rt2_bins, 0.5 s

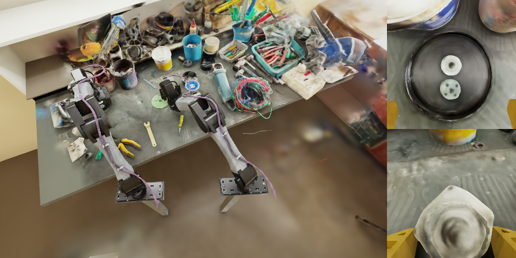R 568 97 21, 86 14 -50, 18 -98 3, 60. L 478 475 75, 42 21 -88, 45 -89 1, 93. Camera -197 -13 925, 48 -1 -88, -6 -100 -2

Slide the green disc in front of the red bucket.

0 110 125 151 128 130 153 200 131 94 128 128 133 100 0
